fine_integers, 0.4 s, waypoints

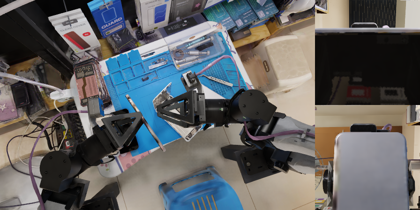R 213 -8 244, 30 95 -1, -2 -1 -100, 89. L 213 52 241, 30 -96 -1, 1 0 100, 75. Camera 156 23 745, 15 -5 -99, -30 -95 0
21293,-843,24381,-15688,2518,-2236,8933,21349,5202,24090,15646,2458,2249,7541

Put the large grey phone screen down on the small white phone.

17803,2327,24252,-15733,2517,-2278,8957,21349,5202,24073,15651,2463,2244,6122
